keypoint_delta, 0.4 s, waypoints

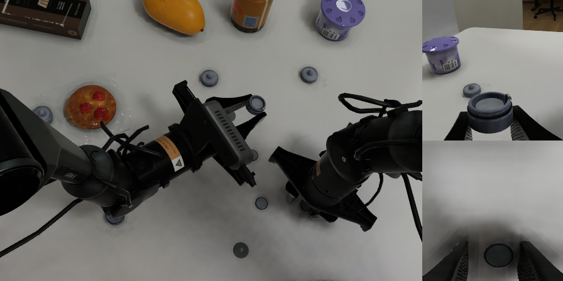R 220 696 199, 0 100 0, 79 0 -61, 32. L 121 614 308, 79 16 59, 58 7 -81, 26. Camera 708, 10 92 39, 99 -10 0

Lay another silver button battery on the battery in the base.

R500500500504500497496500503 L500500500488499516511502484
